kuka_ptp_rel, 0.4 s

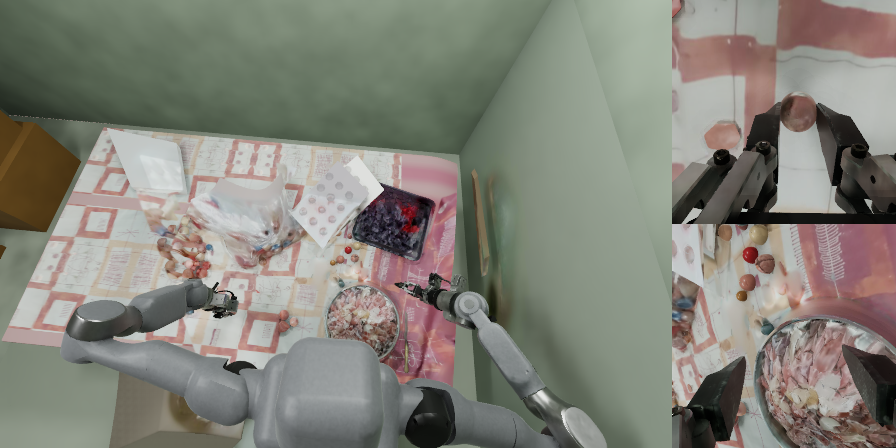R joints -103 10 51 119 137 -36 24, 369 -235 226, 33 54 -77, -17 -77 -61, 68. L joints -60 -18 148 -102 -22 -1 27, 247 421 52, 0 -21 -98, -100 -1 0, 23. Camera 64 6 1435, 41 2 -91, 10 -100 2

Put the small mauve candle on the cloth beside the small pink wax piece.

R: GRIP(67.9)
L: PTP_REL {A1 7.12, A2 -1.48, A3 -4.24, A4 2.11, A5 -0.63, A6 -0.74, A7 -2.62}
L: GRIP(0.0)
